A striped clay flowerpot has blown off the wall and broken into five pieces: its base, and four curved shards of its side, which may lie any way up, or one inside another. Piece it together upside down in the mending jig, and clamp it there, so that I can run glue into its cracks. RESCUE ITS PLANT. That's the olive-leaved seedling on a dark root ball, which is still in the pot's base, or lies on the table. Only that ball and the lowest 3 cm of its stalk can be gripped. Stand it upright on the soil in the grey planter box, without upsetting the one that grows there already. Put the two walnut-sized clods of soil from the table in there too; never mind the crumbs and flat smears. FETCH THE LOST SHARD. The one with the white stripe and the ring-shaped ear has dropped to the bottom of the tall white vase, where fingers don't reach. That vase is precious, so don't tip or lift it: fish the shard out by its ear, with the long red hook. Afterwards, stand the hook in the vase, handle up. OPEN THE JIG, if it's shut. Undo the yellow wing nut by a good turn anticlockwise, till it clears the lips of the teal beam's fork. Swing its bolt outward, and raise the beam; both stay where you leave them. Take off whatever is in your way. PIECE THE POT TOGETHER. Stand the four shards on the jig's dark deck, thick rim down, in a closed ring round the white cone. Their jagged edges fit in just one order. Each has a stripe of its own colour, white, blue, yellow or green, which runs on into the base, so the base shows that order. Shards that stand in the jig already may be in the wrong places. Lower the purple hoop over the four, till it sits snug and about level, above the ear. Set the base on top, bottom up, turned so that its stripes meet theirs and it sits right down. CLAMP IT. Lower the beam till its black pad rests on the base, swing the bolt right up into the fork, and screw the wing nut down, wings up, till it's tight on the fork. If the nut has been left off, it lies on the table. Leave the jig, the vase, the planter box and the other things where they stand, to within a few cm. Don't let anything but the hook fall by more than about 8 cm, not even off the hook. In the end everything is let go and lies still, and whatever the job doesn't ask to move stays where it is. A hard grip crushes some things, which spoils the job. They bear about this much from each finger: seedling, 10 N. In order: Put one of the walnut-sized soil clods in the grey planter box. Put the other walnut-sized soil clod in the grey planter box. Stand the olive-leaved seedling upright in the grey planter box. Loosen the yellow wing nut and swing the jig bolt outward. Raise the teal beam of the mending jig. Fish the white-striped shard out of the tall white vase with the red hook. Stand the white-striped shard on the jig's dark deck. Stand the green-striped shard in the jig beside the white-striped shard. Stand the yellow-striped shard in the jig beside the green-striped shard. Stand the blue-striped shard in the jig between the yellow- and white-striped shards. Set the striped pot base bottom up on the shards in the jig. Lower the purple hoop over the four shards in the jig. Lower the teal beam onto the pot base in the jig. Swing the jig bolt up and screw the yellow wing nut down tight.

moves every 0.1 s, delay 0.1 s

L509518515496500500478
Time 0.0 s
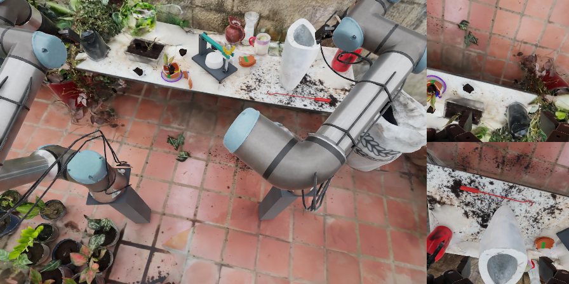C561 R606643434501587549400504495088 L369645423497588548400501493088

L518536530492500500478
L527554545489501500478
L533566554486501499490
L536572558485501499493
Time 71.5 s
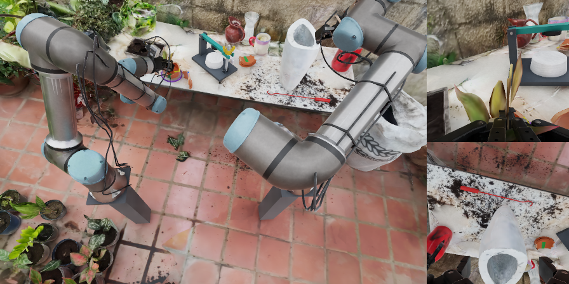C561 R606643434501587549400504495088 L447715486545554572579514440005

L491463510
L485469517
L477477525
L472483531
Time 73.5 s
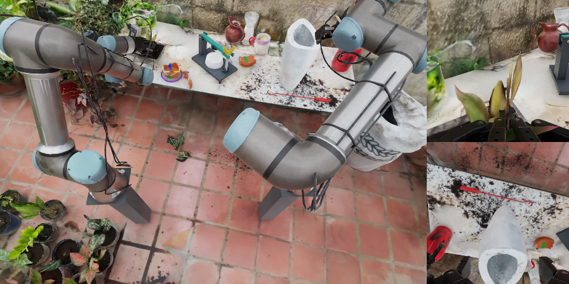C561 R606643434501587549400504495088 L424708510545553572579514440005

L500503500
L500502500
hold
hold
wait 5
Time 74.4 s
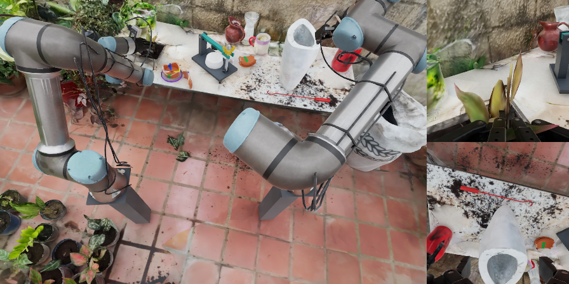C561 R606643434501587549400504495088 L424709510545553572579514440005

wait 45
L500500500500500500519
L500500500500500500519
L500500500500500500519
L500500500500500500519
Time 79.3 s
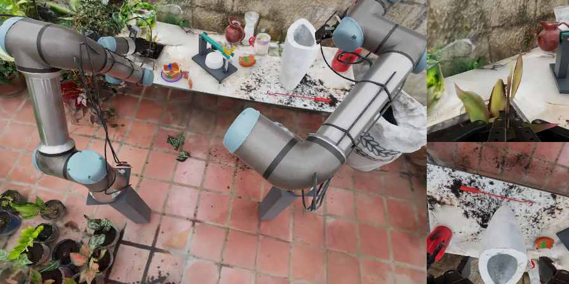C561 R606643434501587549400504495088 L424709510545553572579514440012

L500500500500500500505
hold
hold
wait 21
R489505507498514508460 L493493490
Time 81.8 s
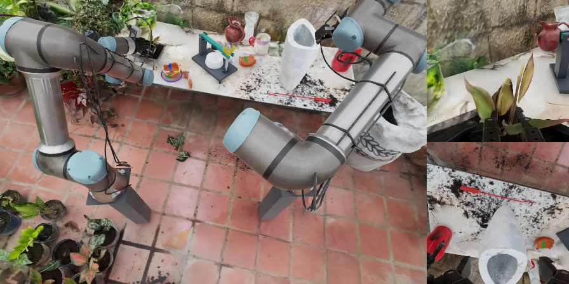C561 R606643434501587549400504495088 L424709510545553572579514440024

R479510514497529516460 L487486480
R468515521495543523460 L481479470
R461519526494553528490 L476474463
R456521529493559530467 L489473456505504509528
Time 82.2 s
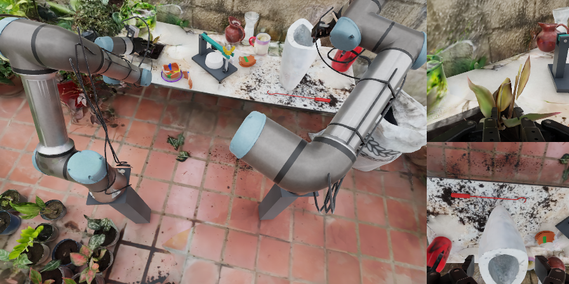C561 R602645436501588547401493514072 L422706507545553572579514440024

R454521530493563531482 L503473452511509519528
R451522532492567531500 L527477448518516533528
R449523533492571531500 L546480446523522545528
R446525535491575531500 L560482445526526554513
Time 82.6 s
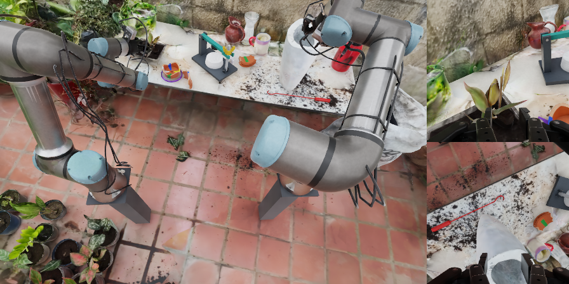C561 R593650443500591541422474557047 L422700496542554573572529437046

R444526537491578532500 L567483445527528559500
R441527538490583531500 L571483444527530562500
R439528540490586531500 L572483444526531564500
R436530541489591531500 L573483444524531565500
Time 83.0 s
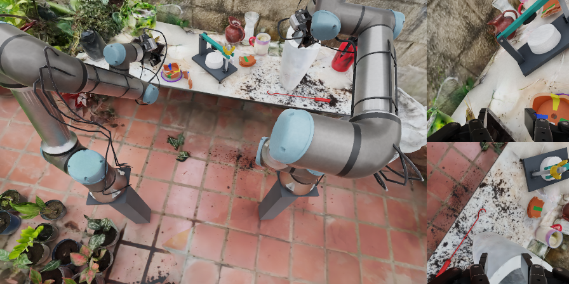C561 R583655449500594535466467588047 L438696483533555576533569436052

R434531543489595530500 L573483444522531566500
R431532544488599529500 L562486452518526556500
R429533546487603529500 L550488461514522546500
R426535547487607527500 L533492473509515531500
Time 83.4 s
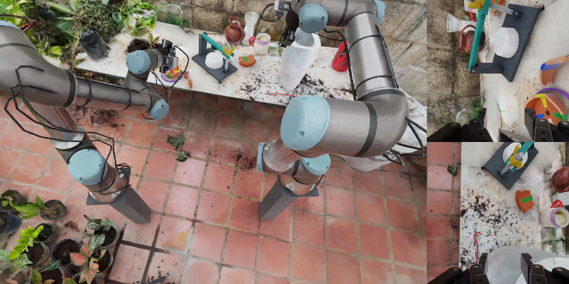C561 R572660456499596529523472593047 L455692470523556579477583449052

R424536549486611527500 L520495484505509519500
R421538550485615525500 L511498491503505510500
R418539551485619523500 L505499496501502505500
R416540553484623521500 L503500498
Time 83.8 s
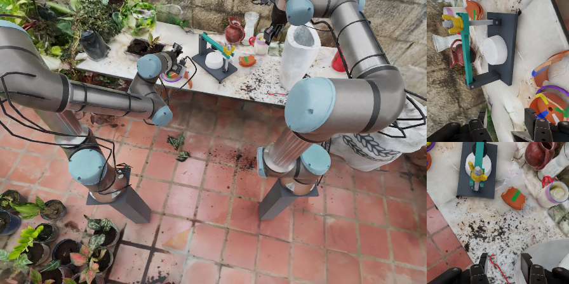C561 R561665464498598522574487566047 L461690465520556581456578457052

R413542554483627520500
R411543556483632517500
R408545557482636515500
R406546558482640512500
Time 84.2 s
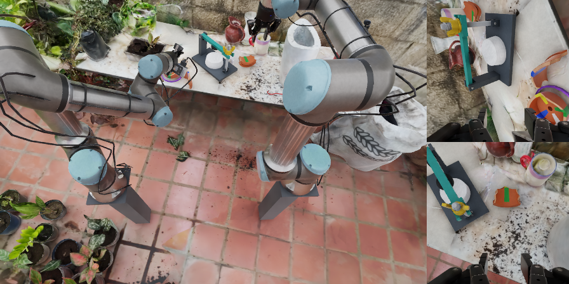C561 R549670471498599515599501512047 L462690465519556581454578457052

R403548560481644510500
R410545555482633508500
R416542550483623506500
R428536542485605504500
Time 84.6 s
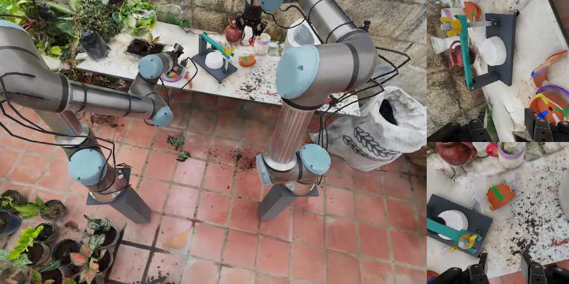C561 R537675479497600507587506451047 L462690465519556581454578457052

R440531534487586503500
R452525526490568501500
R465519519492549501500
R477512512495532500500
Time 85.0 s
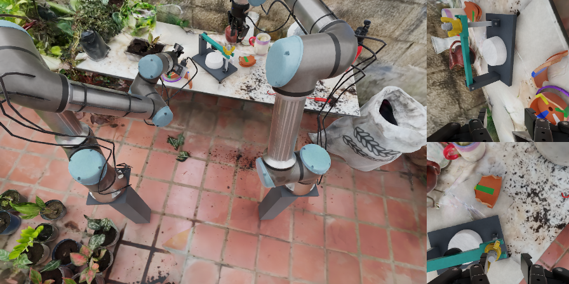C561 R525681487497600500542501409047 L462690465519556581454578457052

R487507506497517500500
R493504503499508500500
R496502501499504500500
R498501501
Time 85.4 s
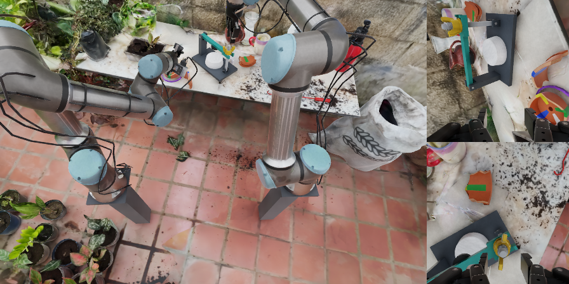C561 R521684489496600497523498403047 L462690465519556581455578457052

hold
hold
hold
hold
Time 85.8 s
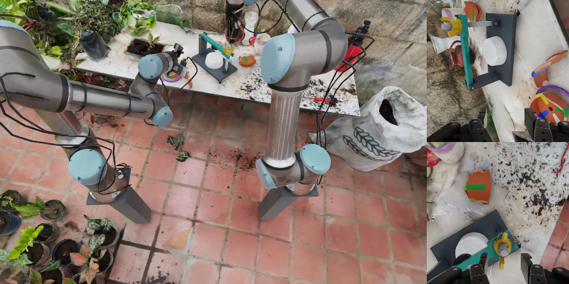C561 R520684489496600497522498402047 L462690465519556581455578457052

hold
hold
hold
hold
hold
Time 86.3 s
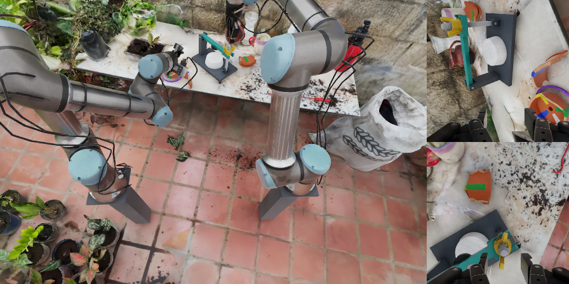C561 R520684489496600497522498403047 L462690465519556581454578457052

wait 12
R499513499501505500500
R499525498501510500500
R498534497501511500500
R498539497501511499500
R498539497500508499500
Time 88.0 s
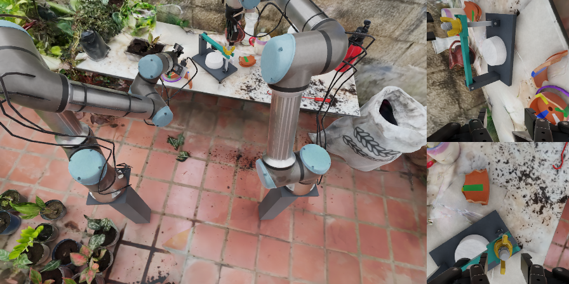C561 R520688489496600498516498401047 L462690465519556581454578457052

R498537497500505500500
R498531498500503500500
R498526498
R498518499
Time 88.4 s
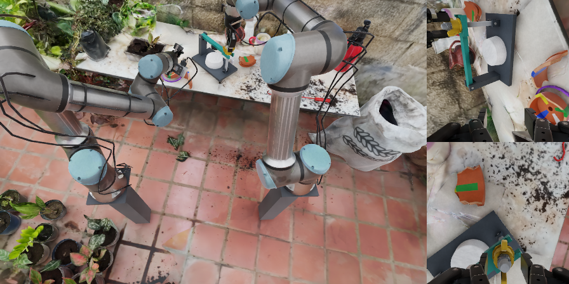C561 R520697488496600498511499401047 L462690465519556581454578457052

R498512499
R499507499500500500460
R499505499500500500460
R499503500499500500460
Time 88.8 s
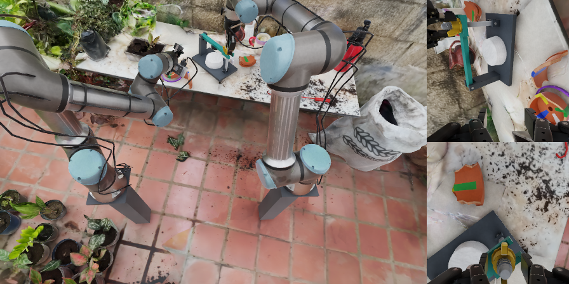C561 R520700488496600499510499401047 L462690465519556581454578457052

R499502500
R499501500499500500462
R499500500500500500472
R499500500500500500472
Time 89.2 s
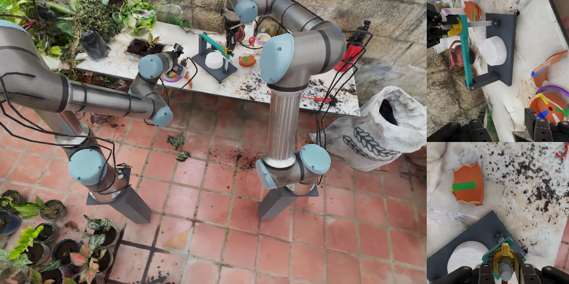C561 R520700488496600498510499401029 L462690465519556581454578457052

R500500500500500500472
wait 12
R500500500501478500490
R500500500502456501490
R500499500502435501490
R500499500503421501490
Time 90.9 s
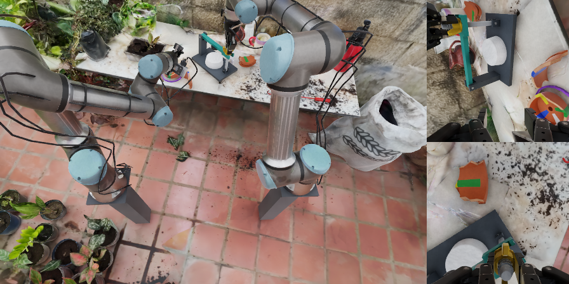C561 R520700488496600498525499403029 L462690465519556581454578457052

R500499500503414501490
R500499499503411501490
R500499500503409502490
R500499499503407502490
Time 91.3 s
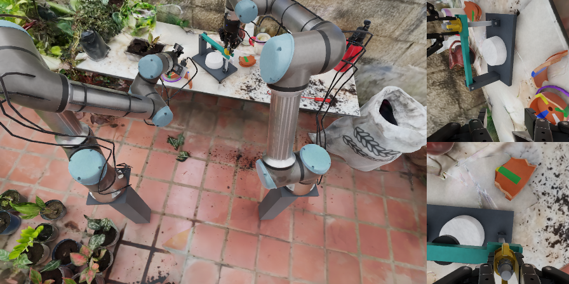C561 R520700488496600498579502439029 L462690465519556581454578457052

R500499500503405502490
R501499500503403502490
R501499500504401502490
R501499500504399502490
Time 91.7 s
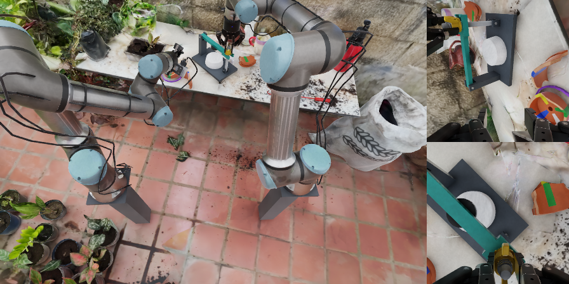C561 R520700488496600498600504505029 L462690465519556581454578457052

R501499500504397502490
R501499500504396501490
R501499500504394501490
R502499500504392501490
